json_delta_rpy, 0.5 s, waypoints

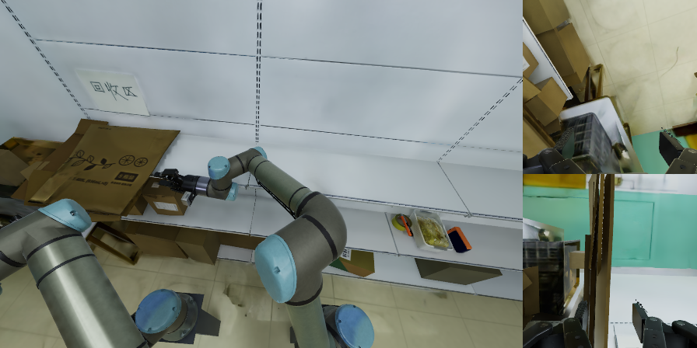R 422 428 551, 12 99 1, -3 0 100, 50. L 97 667 632, 20 43 -88, -92 40 -2, 87. Camera -56 1 1184, 65 2 -76, 7 -100 3

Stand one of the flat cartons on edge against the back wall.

{"right": {"position": {"x": 18.4, "y": 81.3, "z": -7.3}, "rotation": {"roll": -0.5, "pitch": 1.9, "yaw": -0.5}}, "left": {"rotation": {"roll": -0.1, "pitch": 0.0, "yaw": 0.0}}}
